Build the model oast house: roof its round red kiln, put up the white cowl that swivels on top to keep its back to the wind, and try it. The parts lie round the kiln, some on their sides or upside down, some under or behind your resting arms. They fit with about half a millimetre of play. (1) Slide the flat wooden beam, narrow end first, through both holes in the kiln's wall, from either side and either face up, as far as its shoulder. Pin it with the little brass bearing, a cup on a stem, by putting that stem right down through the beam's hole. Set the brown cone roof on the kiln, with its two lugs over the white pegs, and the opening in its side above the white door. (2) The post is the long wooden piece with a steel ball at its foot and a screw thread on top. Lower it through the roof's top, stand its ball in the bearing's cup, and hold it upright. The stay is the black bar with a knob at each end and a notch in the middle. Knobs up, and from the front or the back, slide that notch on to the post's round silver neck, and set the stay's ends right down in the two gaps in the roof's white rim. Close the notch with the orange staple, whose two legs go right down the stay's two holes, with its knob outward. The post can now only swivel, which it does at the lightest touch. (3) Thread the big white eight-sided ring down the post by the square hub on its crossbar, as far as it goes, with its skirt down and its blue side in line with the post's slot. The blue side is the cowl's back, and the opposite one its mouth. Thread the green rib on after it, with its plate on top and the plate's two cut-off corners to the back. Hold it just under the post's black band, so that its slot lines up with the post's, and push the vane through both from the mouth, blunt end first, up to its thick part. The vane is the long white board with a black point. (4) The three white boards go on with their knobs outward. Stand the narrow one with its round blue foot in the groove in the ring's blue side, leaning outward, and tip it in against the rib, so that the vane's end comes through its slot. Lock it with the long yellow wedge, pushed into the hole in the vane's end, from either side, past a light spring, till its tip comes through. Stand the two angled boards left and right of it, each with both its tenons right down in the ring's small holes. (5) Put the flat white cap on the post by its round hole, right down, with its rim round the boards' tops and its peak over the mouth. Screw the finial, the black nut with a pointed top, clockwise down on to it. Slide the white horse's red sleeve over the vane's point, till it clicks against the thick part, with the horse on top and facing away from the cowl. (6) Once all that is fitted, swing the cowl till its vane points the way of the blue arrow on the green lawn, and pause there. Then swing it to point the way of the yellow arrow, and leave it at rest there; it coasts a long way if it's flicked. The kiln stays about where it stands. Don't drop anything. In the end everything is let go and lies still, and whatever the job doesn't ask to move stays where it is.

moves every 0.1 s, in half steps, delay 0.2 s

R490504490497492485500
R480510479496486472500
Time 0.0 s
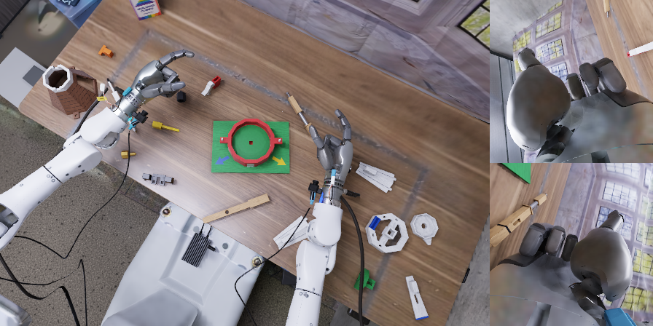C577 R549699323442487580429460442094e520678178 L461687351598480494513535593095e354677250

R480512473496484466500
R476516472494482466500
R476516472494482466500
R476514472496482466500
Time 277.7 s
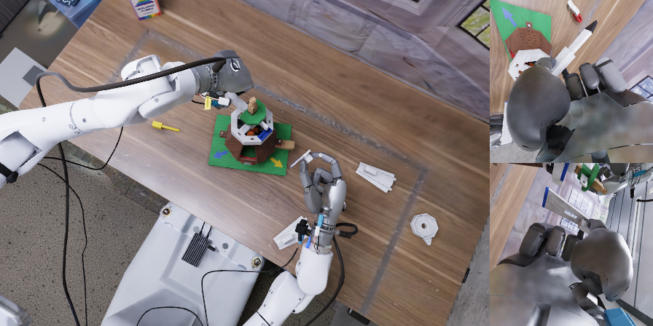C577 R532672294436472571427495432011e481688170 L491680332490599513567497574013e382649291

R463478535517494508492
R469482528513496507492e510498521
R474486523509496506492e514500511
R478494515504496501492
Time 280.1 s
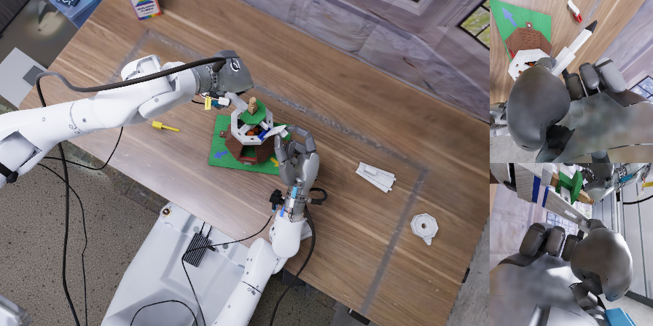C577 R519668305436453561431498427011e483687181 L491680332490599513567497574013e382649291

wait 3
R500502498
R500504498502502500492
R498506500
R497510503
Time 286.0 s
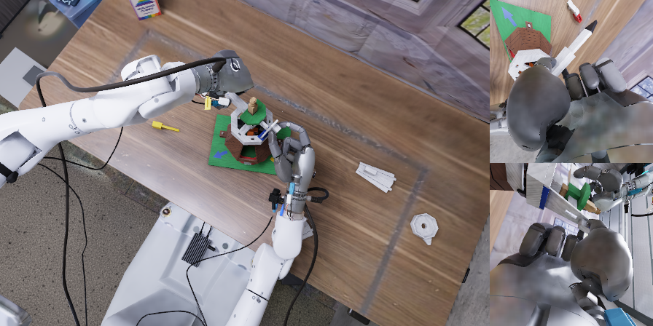C577 R516670309431470565432498427011e487688175 L491680332490599513567497574013e382649291

R486496507489498487492
R486496507488498489492
R486498507488500489492
R486498507489500487492
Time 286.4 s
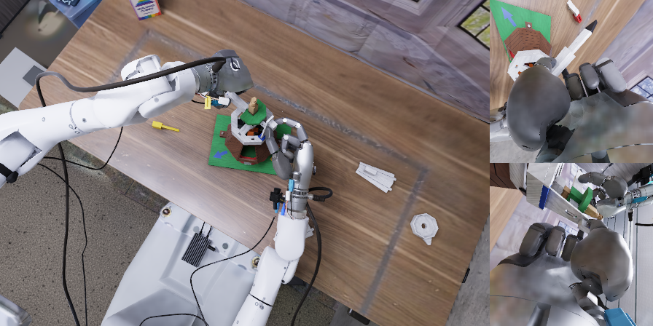C577 R513669311428483568432498427011e489688172 L491680332490599513567497574013e382649291

R486498507489498487492
R486498509489498487492
R486500509489498487492
R491500504494500492492
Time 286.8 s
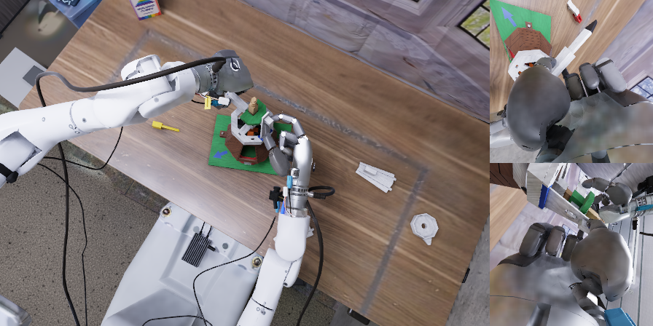C577 R512669313427494568432498427011e490688170 L491680332490599513567497574013e382649291

R494500501
R496500499
hold
hold
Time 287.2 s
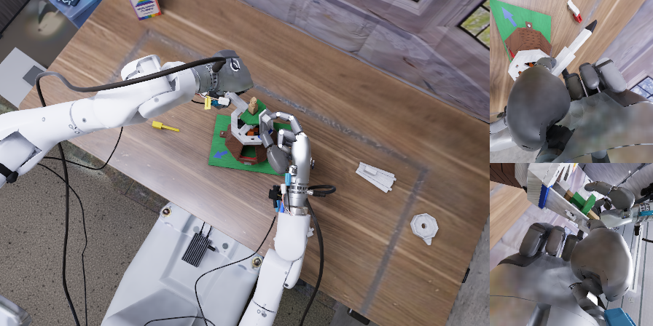C577 R511669313427498569431499427011e491688169 L491680332490599513567497574013e382649291

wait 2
L502500499
L503500497
L505500497
L505500497e496484509
L500500500
L500500500
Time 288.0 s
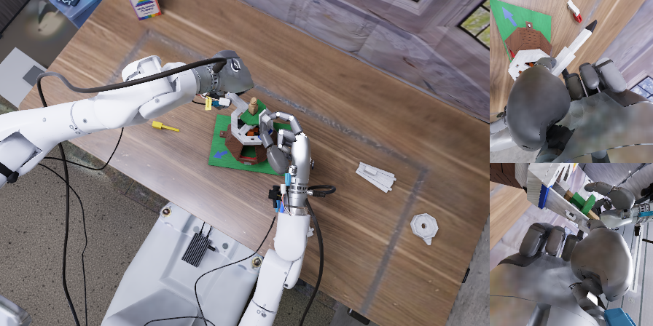C577 R511669313427498569431498427011e491688169 L491680331490599512567498574013e382649291

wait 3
L502500499
hold
L503500497
L505500495
L505500495e498480510
L500500500
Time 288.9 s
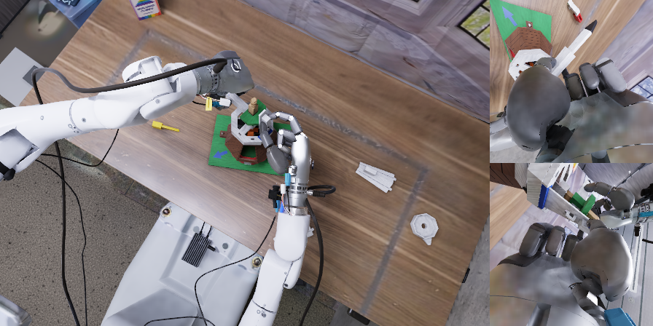C577 R511669313427498569431498427011e491688169 L491680331490599513567497574013e382647292

L500500500
hold
hold
hold
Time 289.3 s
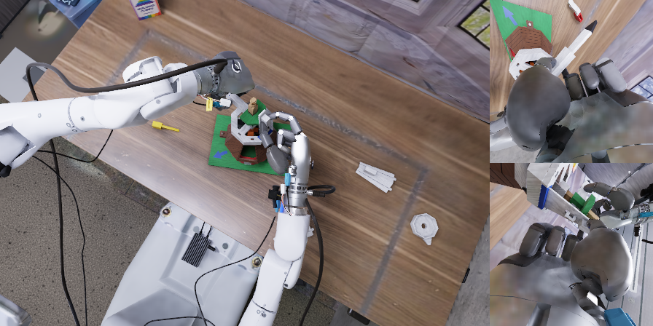C577 R510669313427498569431498427011e491688169 L491680331490599513567497574013e381645293

L500500500500498500520
L500500500500498500520
L500500500500500500514
hold
hold
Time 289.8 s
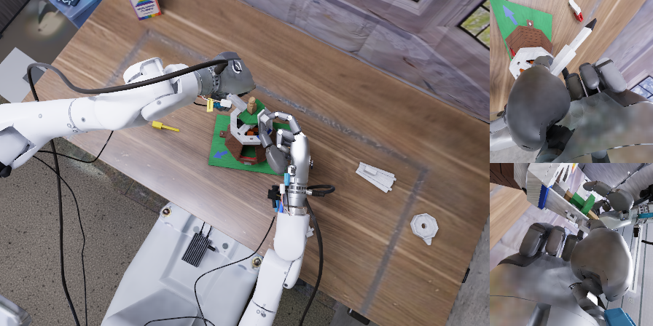C577 R510669313427498568432498427011e491688169 L492680331490599512567497574027e381645293

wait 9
L503480497
L505458495
L490438500499498496500
L472432508497498493500e468458515
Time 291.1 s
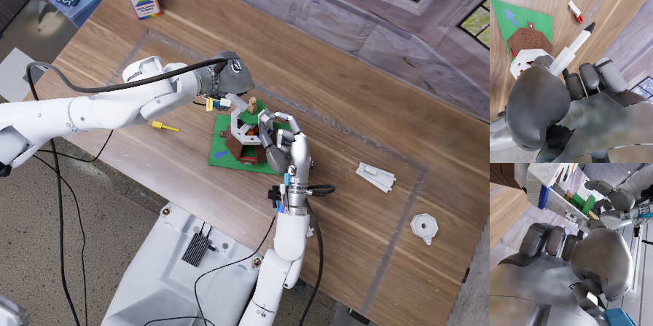C577 R510669313427498568432498427011e491688169 L491678331489599512567498574027e380643294

L471452512e464458514
L458472523501494494500
L443494518497494493500
L425500524496492493500
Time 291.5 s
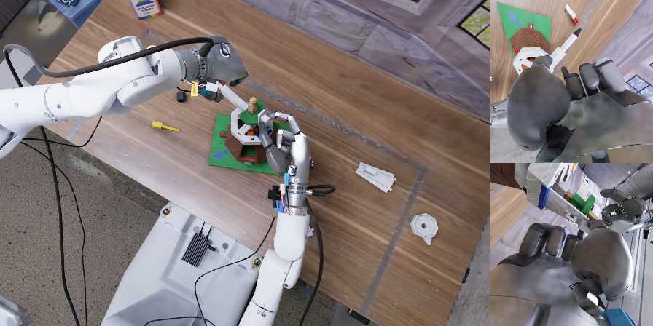C577 R510669313427498568432498427011e491688169 L486668332493599510566497575027e374638295

L449500517497496495500e441484488
L451506515497496493500e438484484
L441510517496494491500
L423516521494490490500
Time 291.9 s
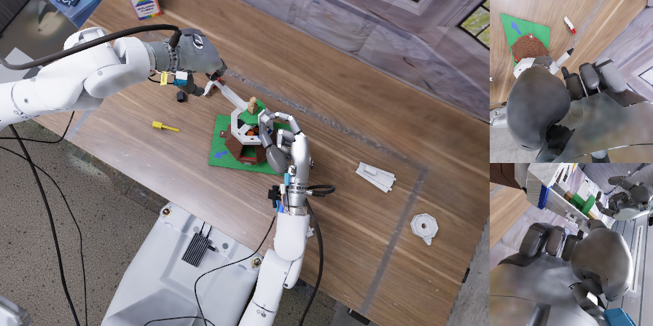C577 R510669313427498568432498427011e491688169 L475668335498600507563496578027e362636292

L447512515497494493500
L448518511497494493500
L443526507493492488500
L425534513493488488500
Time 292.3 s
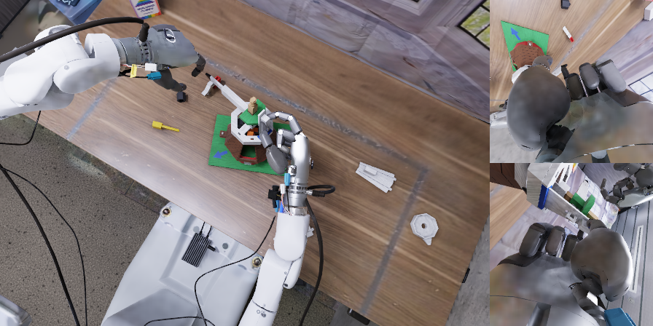C577 R510669313427498568432498427011e491688169 L464670338504600504559494581027e349634287

L446524510496492493500
R501500502500492500492 L451530507496494493500
R503500503500486500492 L450536505493492488500e453490454
R505500505498484500492 L430550509491488488500e447484447
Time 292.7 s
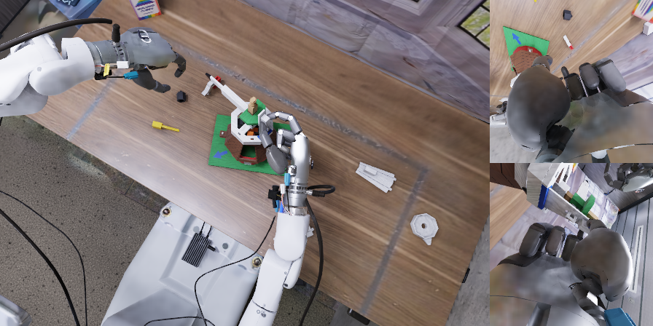C577 R510669313426497567433498426011e492688170 L453675340513599500554493584027e338631279

R503500505498490500492 L452538503494492492500
R503500505500490500492 L454544502494490492500
R503500505500486500492 L456550496491490486500
R504500507500484498492 L441566499491488488500e471478458
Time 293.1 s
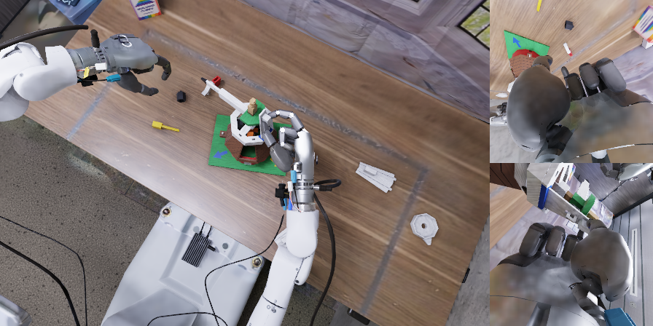C577 R511669314420497560440498420011e497687173 L444682341522597496547493588027e330627271

R503500505500490498492 L455550498493492494500e482508469
R503500505500490500492 L463552491492492492505
R501500504500486500492 L465556492491490486505
R503500507499484498492 L453574491489488487500e481550457
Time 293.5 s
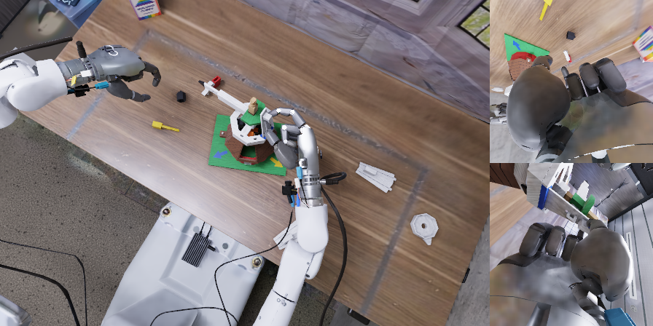C577 R512669314415497553447498415011e501686177 L436691341531595493541493591029e326626265

R503500507499490498492 L463556491490492491500e487568460
R501500506500490498492 L471552491489490487500
R499500504500486500492 L470552495491488484500
R501500506500484500492 L463568491490486483500e495572450
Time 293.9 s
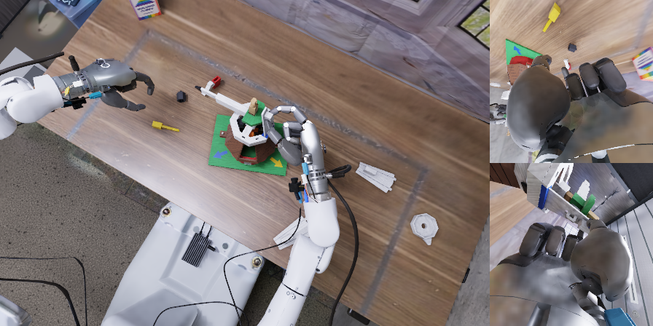C577 R512669315411498545455498411011e506684182 L429703340541591489534496594031e323635257

R501500506500488500492 L472554489492490490500e500568455
R501500506500492498492 L481542492492492490500
R499500506500492498492 L487532495494494488500
R499500504500490500492 L483538494494492490500
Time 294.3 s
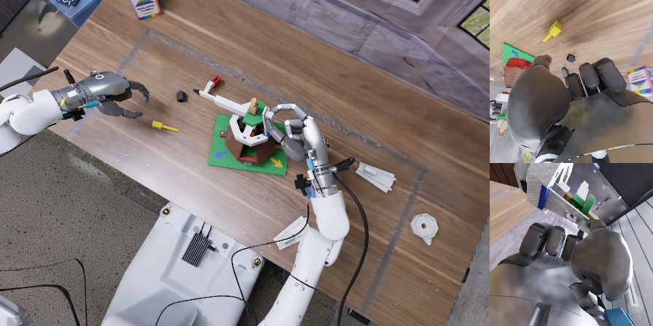C577 R513669316408498539461498408011e509682186 L424711338547587488528498596031e323644251

R497500503500492500492 L486536491496494493500
R497500503500494498492 L490530491495496495500
R497500503 L491524494497496495500
R497500503498496500492 L493518496
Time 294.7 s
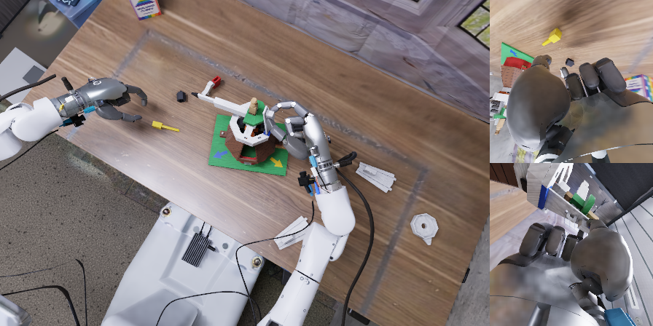C577 R513669316406498534466498406011e511680189 L421718338552584487525499597031e323647248

L495516495497498495500
R498500501500494500492 L495518495497498497500
L497514497
R501500506500488500492 L500504500
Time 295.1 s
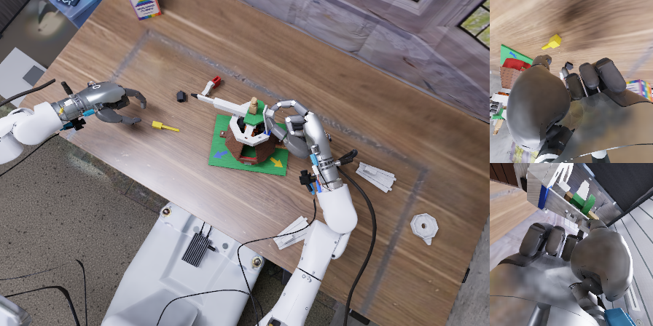C577 R513669317405498532468498405011e513679191 L420721337554583487523500597031e323649247

R500500508500480500492
R500500508499486498492
R501500506
hold
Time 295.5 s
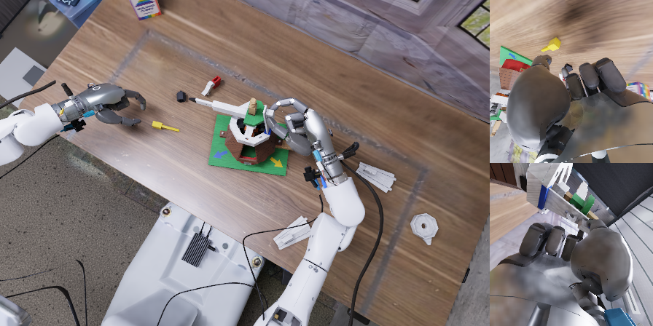C577 R513669318403498523477498403011e515676196 L420721337555583487523501597031e324649247

hold
hold
L515498495493498484500
L531496491488496471500
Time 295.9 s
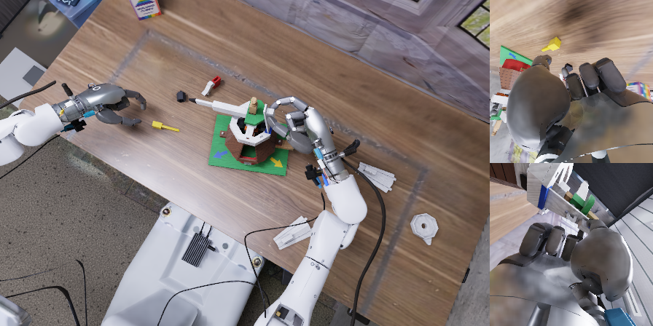C577 R513669318403498523477498403011e516675197 L420721337555583487523500597031e324651246

L540494489485496466500
L543490490485498466500
L549482491487498466500
L553478492490498465500
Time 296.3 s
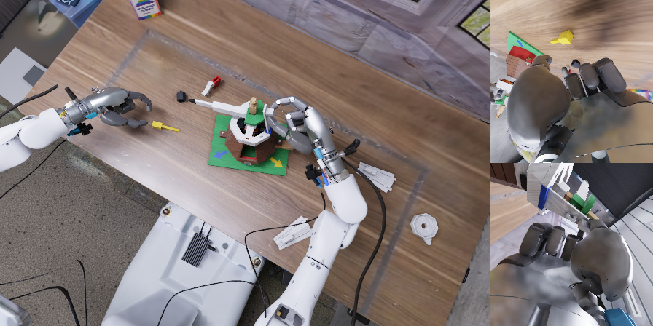C577 R513669318403498523477498403011e516675197 L427719335572567481521504598031e328657245

L558472491490498465500
L559468493490500465500
L561462494492500465500
L563458496492500463500
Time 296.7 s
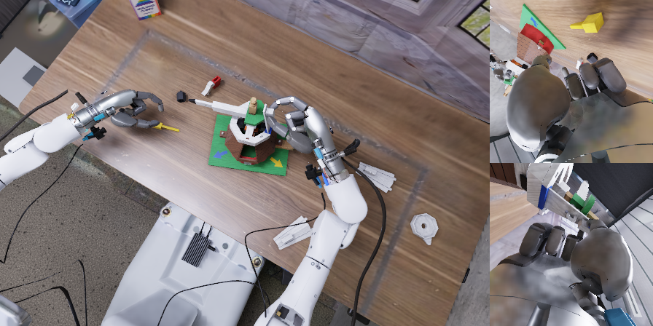C577 R513669318403498523477498403011e516675197 L438714333586546478522506597031e336666244

L563454494492500463500
L563452492492500463500
L565446493494500464500
L565442493494502464500
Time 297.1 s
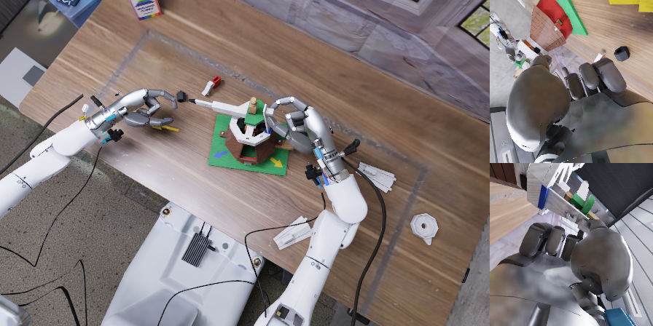C577 R513669318403498523477498403011e516675197 L450704332595521477523505597031e346674244

L565436493496502464500
L565434493496502462500
L568432489496502462500
L570430490496502462500
